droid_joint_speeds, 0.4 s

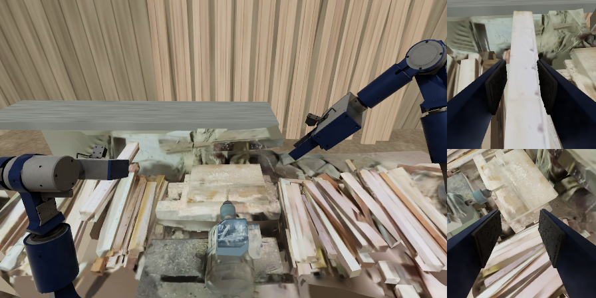R joints -19 70 74 -78 62 113 -27, 598 -204 188, 29 49 -82, 87 -50 1, 42. L joints -117 -114 111 -130 30 107 2, 610 309 122, 83 -3 -56, -4 -100 -1, 33. Torso joints 323. Base. Camera 108 0 494, 85 0 -53, 0 -100 1

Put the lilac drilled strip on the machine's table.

[0.00, 0.00, 0.00, 0.00, 0.00, 0.00, 0.00, 0.52, -0.65, -0.02, -0.36, 0.58, -0.67, 0.15, 0.16, 0.99, 0.000, 0.000, 0.000, 0.000]
